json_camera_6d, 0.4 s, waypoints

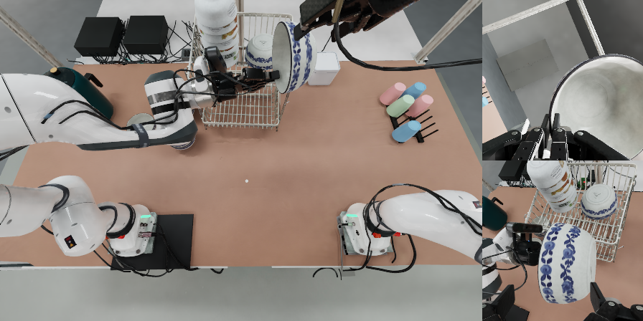R 135 -230 348, -40 -5 92, 90 -20 38, 89. L 94 -235 520, 97 -15 -16, -15 6 -99, 8. Camera 936, -2 -36 -93
{"right": {"position": [0.135, -0.230, 0.348], "rotation": [-0.166, -0.978, -0.130, 0.902, -0.204, 0.381], "gripper": 0.089}, "left": {"position": [0.094, -0.235, 0.520], "rotation": [-0.161, -0.986, -0.039, -0.153, 0.064, -0.986], "gripper": 0.008}}

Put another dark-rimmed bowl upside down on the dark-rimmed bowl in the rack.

{"right": {"position": [0.132, -0.242, 0.392], "rotation": [-0.164, -0.979, -0.125, 0.892, -0.201, 0.406], "gripper": 0.090}, "left": {"position": [0.094, -0.235, 0.520], "rotation": [-0.161, -0.986, -0.041, -0.152, 0.066, -0.986], "gripper": 0.000}}
